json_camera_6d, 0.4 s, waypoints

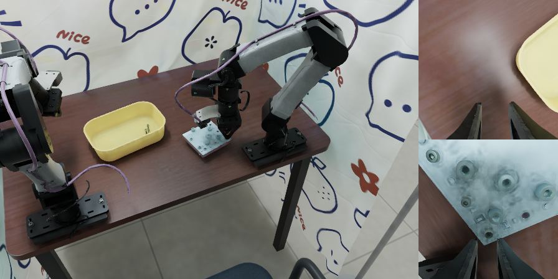R 54 -20 1101, 1 71 71, -13 -70 70, 17. L -437 -74 1009, 3 34 94, 100 5 -5, 24. Camera 828, 0 -70 -71
{"right": {"position": [0.054, -0.020, 1.101], "rotation": [-0.992, 0.099, -0.084, -0.129, -0.701, 0.702], "gripper": 0.017}, "left": {"position": [-0.437, -0.074, 1.009], "rotation": [0.063, -0.938, 0.341, 0.998, 0.049, -0.049], "gripper": 0.024}}

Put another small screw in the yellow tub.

{"right": {"position": [0.053, -0.012, 1.111], "rotation": [-0.991, 0.101, -0.084, -0.130, -0.701, 0.701], "gripper": 0.016}, "left": {"position": [-0.436, -0.074, 1.009], "rotation": [0.063, -0.938, 0.341, 0.998, 0.049, -0.050], "gripper": 0.024}}
